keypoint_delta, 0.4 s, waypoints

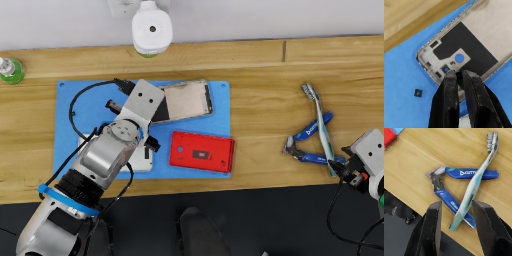R 309 775 89, -42 77 48, 77 2 64, 30. L -34 838 176, 23 83 50, 87 5 -49, 7. Camera 864, 6 98 18, 100 -6 0

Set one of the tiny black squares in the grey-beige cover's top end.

R499501499499499499506499504 L501510502495500502507500495
